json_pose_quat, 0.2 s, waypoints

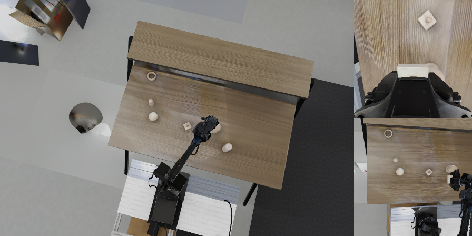R 253 -101 122, -3 0 -100, 100 0 -3, 43. Camera 10 -38 1368, 21 6 -98, 22 -97 -1
{"arm": {"position": [0.253, -0.101, 0.122], "rotation": [0.013, -0.708, -0.706, 0.011], "gripper": 0.043}}

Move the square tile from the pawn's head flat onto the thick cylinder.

{"arm": {"position": [0.234, -0.165, 0.135], "rotation": [0.002, -0.720, -0.694, 0.005], "gripper": 0.036}}
